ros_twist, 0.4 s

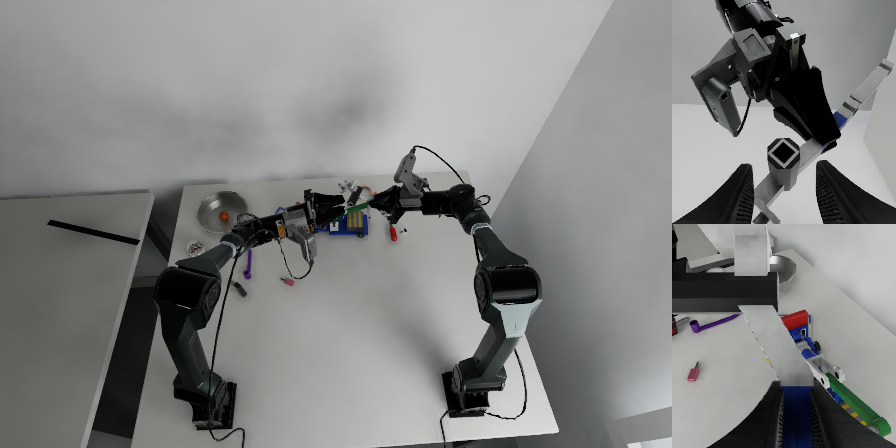R 421 -113 240, 35 81 -47, 91 -42 -5, 16. L 383 -11 281, 26 -96 1, -6 -3 -100, 37. Camera -187 15 1029, 57 -2 -82, -4 -100 -1

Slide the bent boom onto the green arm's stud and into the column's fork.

right_twist: {linear: {x: 0.000, y: 0.000, z: -0.001}, angular: {x: 0.00, y: 0.00, z: 0.00}}
right_gripper: {position: 0.000}
left_twist: {linear: {x: -0.001, y: -0.001, z: 0.000}, angular: {x: 0.00, y: 0.00, z: 0.00}}
left_gripper: {position: 0.038}
